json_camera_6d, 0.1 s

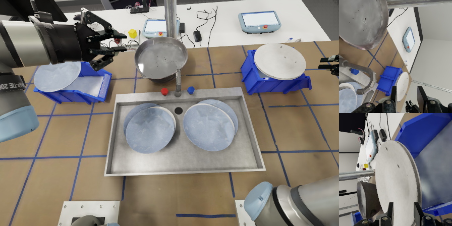R 660 -213 577, -69 -23 69, 46 60 65, 31. L -134 -197 376, 70 -35 62, 23 -72 -66, 30. Camera 687, -6 -41 -91
{"right": {"position": [0.660, -0.213, 0.577], "rotation": [0.565, -0.764, 0.310, 0.456, 0.603, 0.654], "gripper": 0.031}, "left": {"position": [-0.134, -0.197, 0.376], "rotation": [-0.677, -0.605, 0.419, 0.231, -0.715, -0.659], "gripper": 0.030}}

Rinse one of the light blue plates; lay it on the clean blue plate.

{"right": {"position": [0.660, -0.212, 0.577], "rotation": [0.565, -0.765, 0.309, 0.458, 0.602, 0.654], "gripper": 0.031}, "left": {"position": [-0.192, -0.195, 0.369], "rotation": [-0.711, -0.591, 0.382, 0.340, -0.763, -0.550], "gripper": 0.031}}
